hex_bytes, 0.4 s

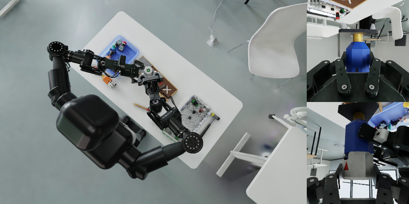R -24 992 356, -15 54 83, -98 1 -18, 49. L -28 1049 357, 94 34 -8, 8 1 100, 50. Camera 1316, 0 98 18, 100 0 0

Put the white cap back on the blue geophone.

8038067FBA417F998DEE48047FD800802803800E98
